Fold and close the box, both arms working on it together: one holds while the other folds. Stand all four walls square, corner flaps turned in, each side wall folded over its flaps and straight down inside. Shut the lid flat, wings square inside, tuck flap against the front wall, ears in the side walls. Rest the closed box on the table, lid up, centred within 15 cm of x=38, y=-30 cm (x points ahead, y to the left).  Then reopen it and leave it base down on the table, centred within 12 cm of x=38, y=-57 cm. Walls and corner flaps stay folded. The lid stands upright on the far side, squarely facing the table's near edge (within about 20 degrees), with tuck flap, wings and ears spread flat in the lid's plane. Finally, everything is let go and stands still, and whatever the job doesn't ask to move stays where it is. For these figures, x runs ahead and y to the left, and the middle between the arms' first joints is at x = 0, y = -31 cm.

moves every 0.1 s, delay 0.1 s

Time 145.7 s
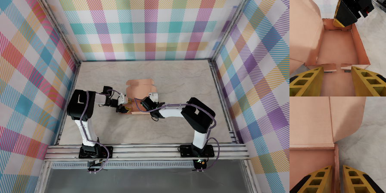C559 R511733373496575566600502505015 L474733369589546504505498400046

hold
R500501498499499500508
R501502498499499500508
R501502498499500500505
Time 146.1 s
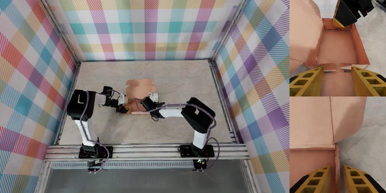C559 R510733373495575566600502505023 L474733369589546504505498400046

R501502498
R501502498
R501502498
R501492494 L494496500500499502500
R501482491 L489491500500499504500
R502472488499500500505 L480483500500500507500
R501464487499500500505 L473474501501500509500
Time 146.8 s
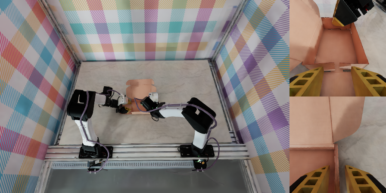C559 R511731372496575566600501505024 L474733368588547502505496400046

R497471488500492500500 L469468504501498510500
R495482490500485500500 L470468503500497509500
R495492490500478499500 L477478498494492506500
R495499490499474498500 L482487496490488502500
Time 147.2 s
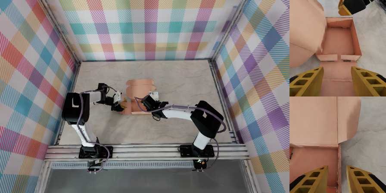C559 R510724369490575566599502513028 L466726369585553505508497400046

R491499492500471499500 L486492497487484499500
R488495495502471501500 L487495497484481498500
R486493494502469503500 L488494501485479497500
R484492494502469503500 L489491506487478497500
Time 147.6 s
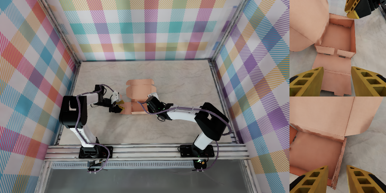C559 R510726366477577559593500537028 L463726366584554508521482404046

R484491494502468504505 L489490508488477497500
R484491493503468504505 L488491509489477497500
R485492491503468504500 L487492510489477497500
R484492490503468504500 L487493510489477497500
